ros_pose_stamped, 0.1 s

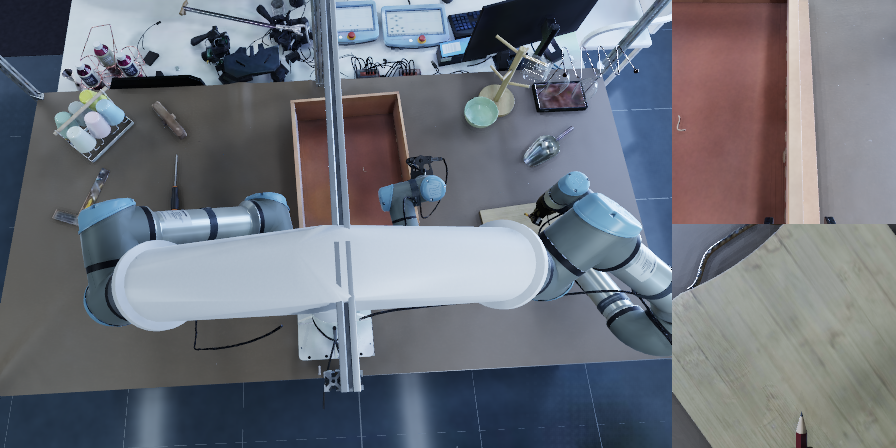R 316 -753 72, -1 -1 -100, -86 52 0, 6. L 449 -310 130, 44 2 -90, 4 -100 0, 38. Camera -170 -5 1633, 31 -1 -95, -6 -100 0
right_pose: {position: {x: 0.3161, y: -0.7532, z: 0.0717}, orientation: {x: 0.492, y: -0.871, z: 0.001, w: 0.004}}
right_gripper: {position: 0.0065}
left_pose: {position: {x: 0.4492, y: -0.3103, z: 0.1300}, orientation: {x: -0.974, y: -0.018, z: -0.226, w: 0.004}}
left_gripper: {position: 0.0376}

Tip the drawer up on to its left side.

right_pose: {position: {x: 0.3159, y: -0.7534, z: 0.0718}, orientation: {x: 0.492, y: -0.870, z: 0.000, w: 0.004}}
right_gripper: {position: 0.0002}
left_pose: {position: {x: 0.4512, y: -0.3089, z: 0.1297}, orientation: {x: -0.974, y: -0.018, z: -0.227, w: 0.006}}
left_gripper: {position: 0.0000}
